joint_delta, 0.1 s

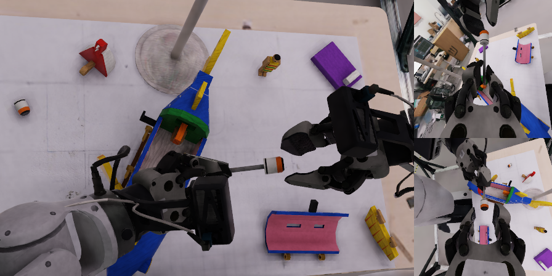R joints -56 -26 42 -123 -20 -35 46, 267 -71 308, -6 78 -63, 98 -7 -18, 40. L joints 92 -44 -48 -117 103 -12 10, 266 11 265, 40 -88 -24, -83 -24 -50, 5. Camera 147 199 852, 26 -28 -92, -8 -96 27

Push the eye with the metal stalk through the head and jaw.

R499486495509496501501501 L500500500500500500500495
